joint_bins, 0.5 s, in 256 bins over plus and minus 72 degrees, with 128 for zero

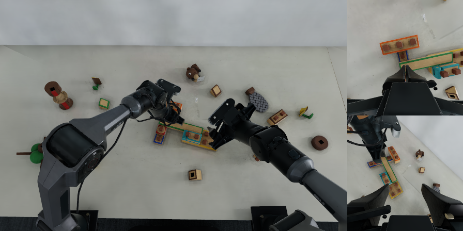R joints 28 76 -40 5 18 -24, 300 -135 166, 57 30 -76, 67 -71 22, 77. L joints -37 118 -83 0 48 -6, 354 41 65, 15 -10 -98, -48 -87 2, 0. Camera 2 2 849, 42 1 -91, 1 -100 0

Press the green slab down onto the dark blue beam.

128 128 128 128 128 128 198 128 129 128 128 127 128 0
